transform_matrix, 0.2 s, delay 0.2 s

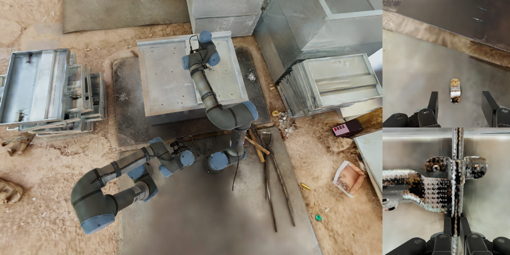R 690 -251 314, 7 -9 -99, 100 7 6, 11. L 109 -9 178, 34 16 -93, 41 -91 0, 48. Camera -109 -14 1374, 30 -9 -95, -11 -99 5
right matrix: -0.066 0.995 0.069 0.690 0.994 0.072 -0.088 -0.251 -0.092 0.062 -0.994 0.314; gripper: 0.011
left matrix: 0.845 0.411 0.342 0.109 0.379 -0.912 0.159 -0.009 0.377 -0.005 -0.926 0.178; gripper: 0.048

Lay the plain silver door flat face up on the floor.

right matrix: -0.090 0.995 0.047 0.683 0.970 0.077 0.229 -0.216 0.224 0.066 -0.972 0.390; gripper: 0.000
left matrix: 0.845 0.410 0.342 0.109 0.378 -0.912 0.159 -0.009 0.377 -0.006 -0.926 0.178
